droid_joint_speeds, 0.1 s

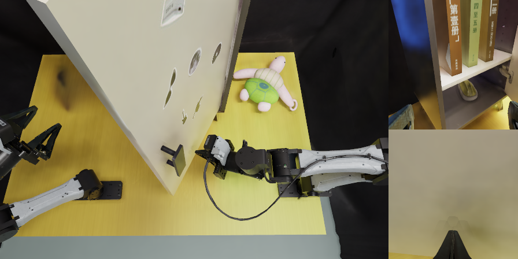R joints 88 72 58 -8 19 7, 64 3 273, 35 86 -36, 93 -37 1, 0. L joints -55 28 90 -66 -20 -1, 93 368 467, 82 -57 -6, -57 -82 -1, 77. Camera -154 16 1014, 37 0 -93, -1 -100 -1

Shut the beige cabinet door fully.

[-0.09, 0.14, 0.07, 0.09, -0.07, -0.03, 1.00, 0.00, 0.00, 0.00, 0.00, 0.00, 0.00, 0.21]
